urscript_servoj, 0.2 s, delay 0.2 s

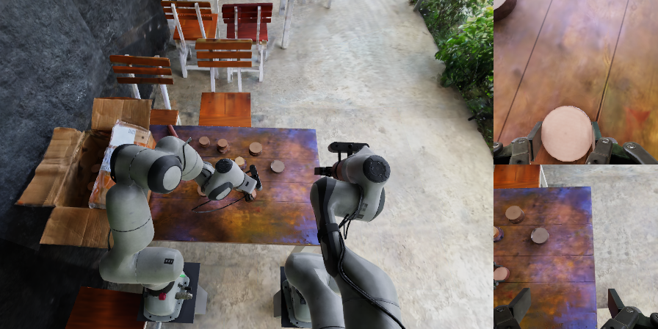R joints -6 -63 -6 -163 -1 126 -9, 350 -345 385, 46 -1 -89, 0 -100 1, 88. L joints 2 30 -31 -141 27 179 22, 415 -47 18, 9 -32 -94, -95 -30 2, 56. Camera -149 -35 1277, 50 1 -86, 4 -100 1
servoj([-0.1017, -1.0982, -0.1023, -2.8381, -0.0253, 2.2000, -0.1611]) # right
rq_move(0) # right
servoj([0.0379, 0.5196, -0.5373, -2.4590, 0.4677, 3.1262, 0.3798]) # left
rq_move(92) # left

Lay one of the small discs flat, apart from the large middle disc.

servoj([0.0013, 0.5492, -0.5048, -2.4108, 0.4727, 3.1407, 0.3761]) # left
rq_move(209) # left
